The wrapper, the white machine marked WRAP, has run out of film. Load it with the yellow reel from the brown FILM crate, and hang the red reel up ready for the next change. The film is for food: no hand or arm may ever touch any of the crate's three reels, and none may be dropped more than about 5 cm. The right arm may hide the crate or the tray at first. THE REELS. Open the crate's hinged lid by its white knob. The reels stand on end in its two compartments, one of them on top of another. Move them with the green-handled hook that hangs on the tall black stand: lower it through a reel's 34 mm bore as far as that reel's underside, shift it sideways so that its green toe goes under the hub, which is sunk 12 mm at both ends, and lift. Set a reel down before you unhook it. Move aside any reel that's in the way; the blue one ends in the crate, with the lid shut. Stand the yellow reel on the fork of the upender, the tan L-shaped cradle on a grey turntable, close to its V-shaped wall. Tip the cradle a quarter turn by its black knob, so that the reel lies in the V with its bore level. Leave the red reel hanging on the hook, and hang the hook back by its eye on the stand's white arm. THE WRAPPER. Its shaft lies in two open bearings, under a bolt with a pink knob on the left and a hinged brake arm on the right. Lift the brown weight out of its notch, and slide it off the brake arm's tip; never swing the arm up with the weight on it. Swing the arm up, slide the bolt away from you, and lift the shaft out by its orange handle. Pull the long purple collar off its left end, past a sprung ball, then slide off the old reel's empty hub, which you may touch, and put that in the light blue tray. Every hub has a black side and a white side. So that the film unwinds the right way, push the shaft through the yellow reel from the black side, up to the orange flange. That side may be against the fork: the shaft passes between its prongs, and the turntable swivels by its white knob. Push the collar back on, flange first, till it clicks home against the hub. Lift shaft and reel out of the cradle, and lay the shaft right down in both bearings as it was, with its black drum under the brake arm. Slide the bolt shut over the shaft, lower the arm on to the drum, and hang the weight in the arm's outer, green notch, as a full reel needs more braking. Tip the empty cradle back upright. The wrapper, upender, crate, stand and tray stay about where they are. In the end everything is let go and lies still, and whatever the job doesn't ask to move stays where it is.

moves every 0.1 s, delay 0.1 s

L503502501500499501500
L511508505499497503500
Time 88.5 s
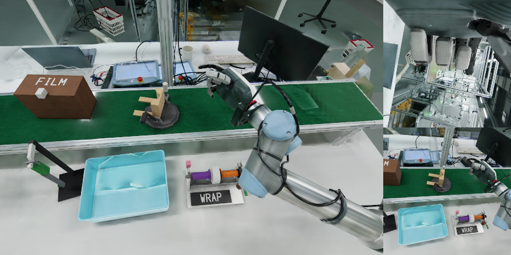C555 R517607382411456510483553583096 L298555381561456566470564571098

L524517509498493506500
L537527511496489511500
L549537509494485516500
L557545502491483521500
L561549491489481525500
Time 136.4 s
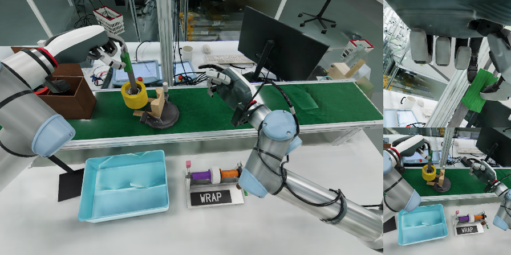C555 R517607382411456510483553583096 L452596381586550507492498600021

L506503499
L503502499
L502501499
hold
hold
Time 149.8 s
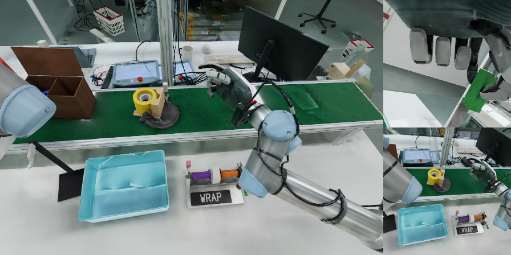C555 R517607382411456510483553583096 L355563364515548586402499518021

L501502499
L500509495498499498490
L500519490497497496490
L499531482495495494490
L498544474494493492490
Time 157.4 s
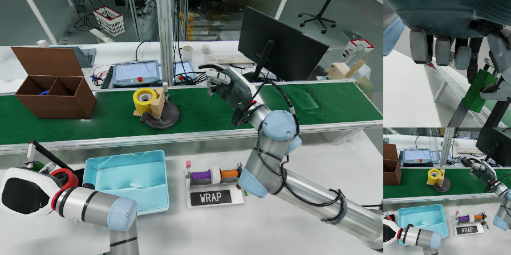C555 R517607382411456510483553583096 L385647309464550579408496460021

L499502501
hold
L499501501500499500530
L499500501500499500530
L500500500500499500527
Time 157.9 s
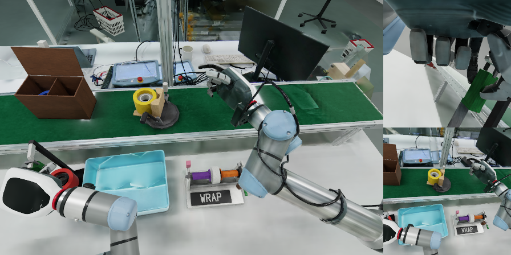C555 R517607382411456510483553583096 L385648310464550579408496460028

L500500500500500500508
L500500500500500500505
L500500500500500500505
L500500500500500500505
L502497494500500500505
L505493489
L511485477
L516478466
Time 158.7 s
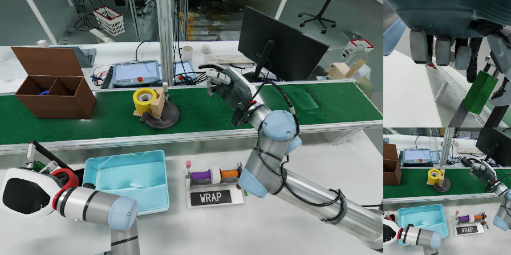C555 R517607382411456510483553583096 L386647309463550578409496460039

L513473471
L510470478
L506476487
L503483493
L501490496
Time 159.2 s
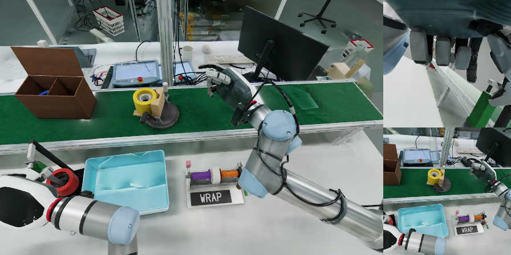C555 R517607382411456510483553583096 L389640302463550578409496460039

L500495498
L500498499
hold
hold
hold
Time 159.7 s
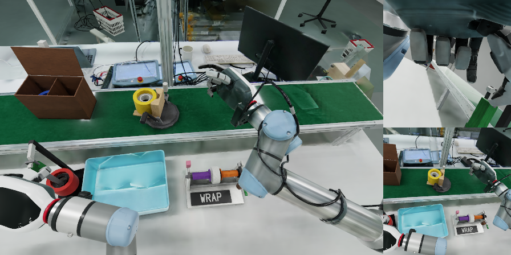C555 R517607382411456510483553583096 L389638301463550578409496460039

hold
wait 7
R499500500
R496502498501499498500
R492504496503498496500
R487507494505496494500
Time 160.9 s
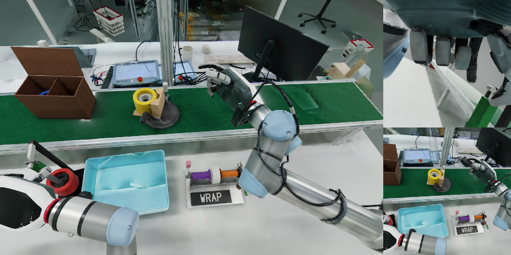C555 R517607382411456510483553583096 L389638301463550578409496460039

R481509491507494491500
R475513488509492489500
R471515485511490487500
R467518482514489485500
R464520479517488483500
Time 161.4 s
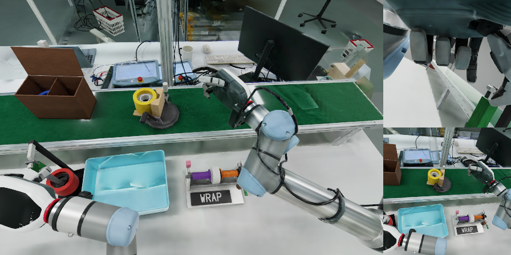C555 R511610379406465501483549586096 L389638301463550578409496460040

R462522477520487481500
R461524475523486479500
R460526473525485478500
R460527472528484478500
R461528471531484478500
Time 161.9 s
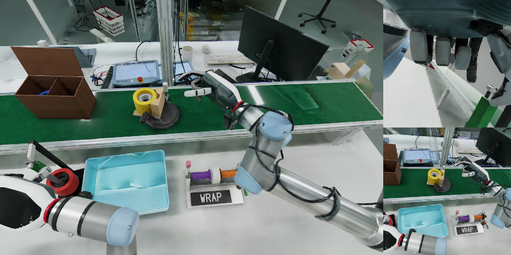C555 R500617372403486482479534592096 L389638301463550578409496460040

R462529471534483478500
R464529472536483479500
R466529473539483479500
R469528475541484481500
R471526478543484482500
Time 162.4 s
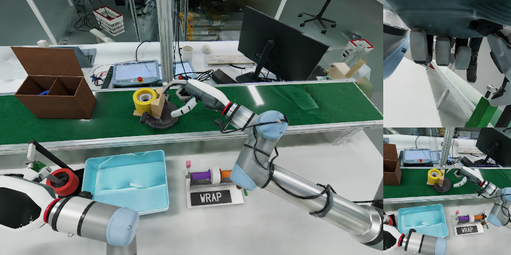C555 R488626363408518466467507594096 L389638301463550578409496460040

R474524481545485483500
R475522483546486485500
R477520486547487487500
R479517489547487489500
R480514491547488491500
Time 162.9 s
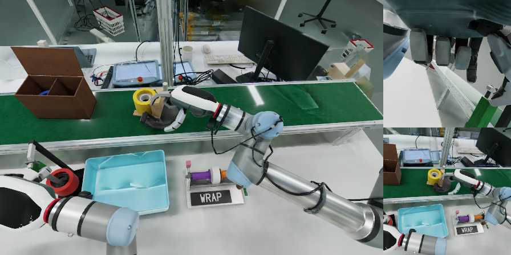C555 R481633357419549468451472582096 L389638301463550578409496460040

R481511493547489492500
R482508495546490494500
R483505496545491496500
R484502497543491497500
R485499497540492498500
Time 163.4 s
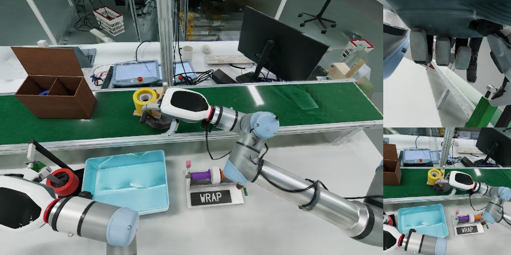C555 R475637355426566488439443555096 L389638301463550578409496460040

R486497498538493499500
R487496498534494500500
R489495499531495501500
R491494499527495502500
R492494499523496502500
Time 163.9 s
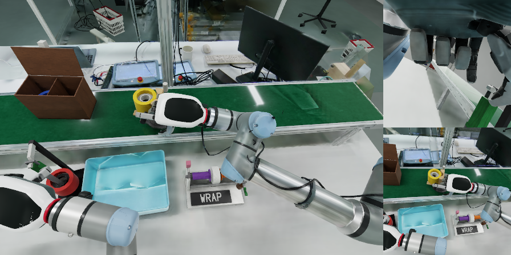C555 R471637354427568508436428525096 L389638301463550578409496460040

R494495499518497502500
R496496500513498501500
R497497500508499501500
R498498501505499500500
R499498501
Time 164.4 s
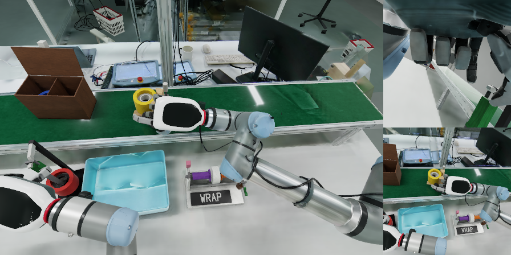C555 R469636353426565518436424510096 L389638301463550578409496460040

hold
hold
hold
hold
hold
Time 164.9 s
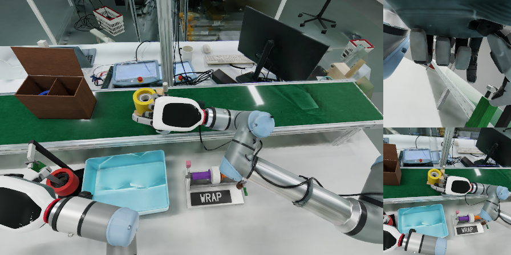C555 R469635354426564519436424508096 L389638301463550578409496460040

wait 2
R496504501500500500460
R491508502500500500460
R487512503500500500475
R483514503
R482515502
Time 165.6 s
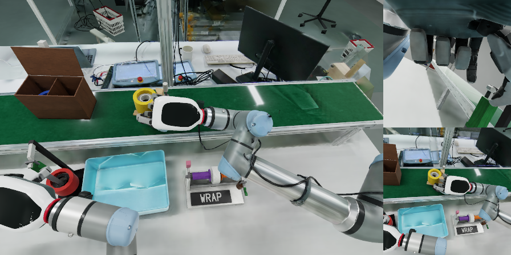C555 R468636355426564519436424508047 L389638301463550578409496460040

R485513501
R488510500
R492507499
R495504499
R497503498500500500466
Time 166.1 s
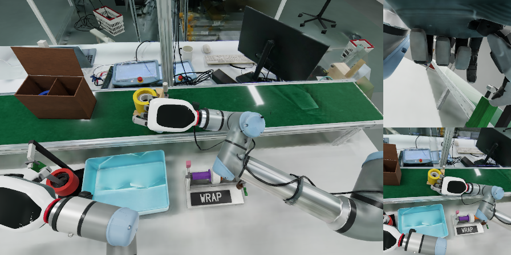C555 R464639355426564519436424508047 L389638301463550578409496460040

R498502498500500500466
R498502498500500500490
R499502499500500500495
R499502499500500500495
R499502499500500500495
R503497498500500500505
R506492498
R512489497
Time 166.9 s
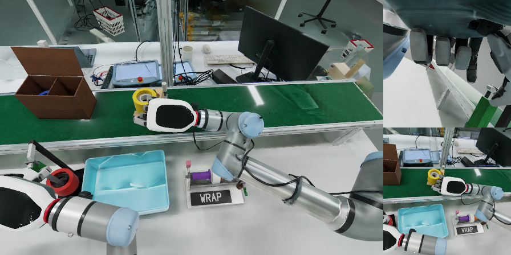C555 R463640355426564519436423508019 L389638301463550578409496460040

R517487496
R520487497
R522488497
R524491497
R525493497
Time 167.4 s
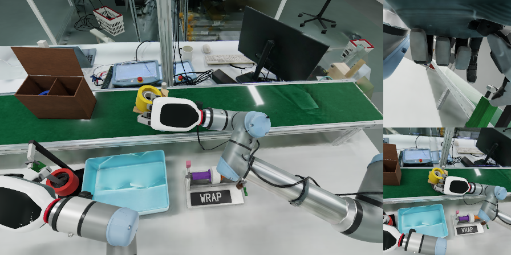C555 R468637354426564519436423508019 L389638301463550578409496460040

R525496496
R526498496
R526501496
R525503496
R525506496
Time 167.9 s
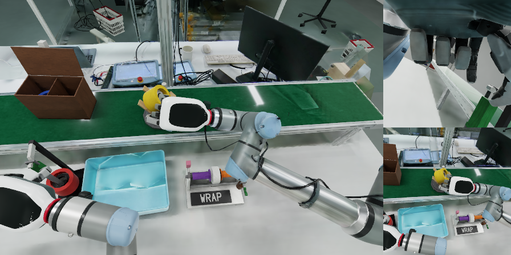C555 R475636354426564519436423508019 L389638301463550578409496460040

R524508496
R521512496
R519515496
R514512496
R504510495500506500500
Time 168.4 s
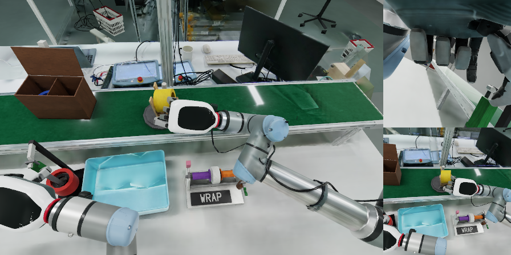C555 R481638353425564519436423508019 L389638301463550578409496460040

R494507493500512500500
R490505493499515500500
R485504493499519499500
R483503494499521499500
R484502495500519499500
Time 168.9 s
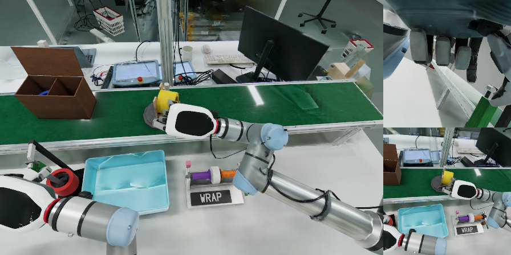C555 R480640352428564528438423516019 L389638301463550578409496460040

R482502496500521499500
R481502498500522499500
R483502498500520499500
R482502500500521500500
R481502501500523500500
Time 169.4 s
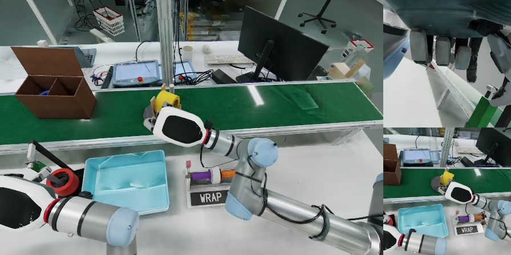C555 R474640352436564543443423529019 L389638301463550578409496460040

R483502501500520500500
R482502503500522499500
R482502504500523499500
R484502504500520499500
R483502505500521499500
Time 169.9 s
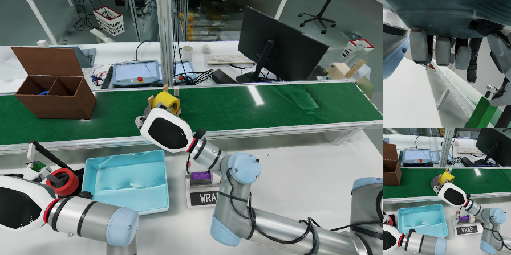C555 R468640353447564556451423541019 L389638301463550578409496460040

R482502506499522499500
R484502506499520499500
R484502507499521499500
R483502508500523499500
R485502508500520500500
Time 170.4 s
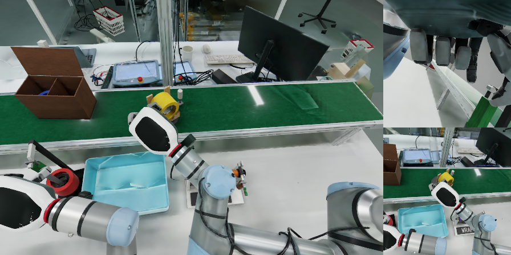C555 R463640355461564566462423551019 L389638301463550578409496460040

R486502510500521500500
R487502510500520500500
R488503511500520499500
R492503509500515499500
R495503506500510499500
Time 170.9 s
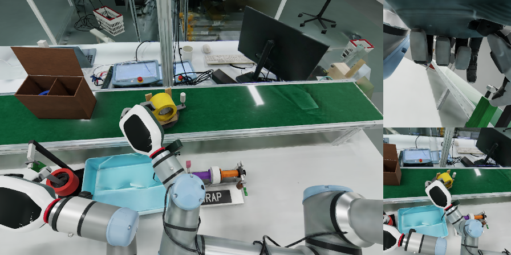C555 R458640358476564573474423558019 L389638301463550578409496460040

R498502503500506499500
R500502501500503499500
R501502500
R501503500499501500531
R501503500499500500531
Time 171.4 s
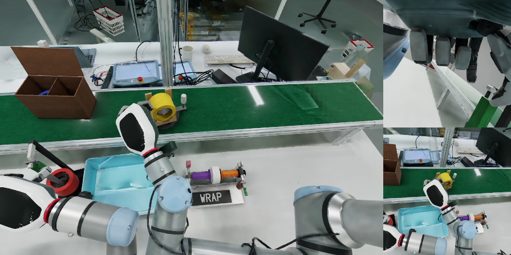C555 R457640359481564575477423560021 L389638301463550578409496460040

R501502500499500500520
R500500499500500500506
hold
hold
hold
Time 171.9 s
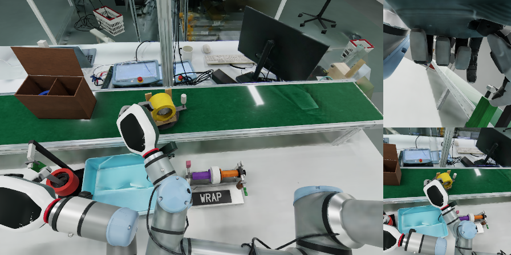C555 R458641359482564574477424560038 L389638301463550578409496460040

R501494495
R502490490
R505483481
R508479474
R507483478
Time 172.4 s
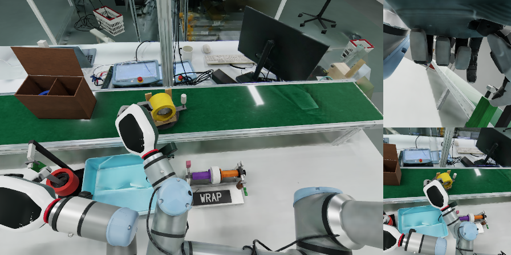C555 R458638357481564575478423560039 L389638301463550578409496460040

R506488484
R504494491
R503498496
R502500498
R502501500
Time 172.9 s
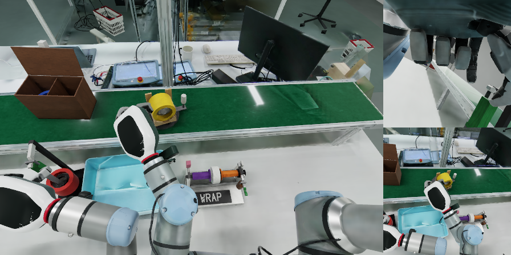C555 R459634352481564575478423560039 L389638301463550578409496460040

hold
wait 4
R504497503501498499500
R517490507503492496500
R535479509505485493500
R554469506506478489500
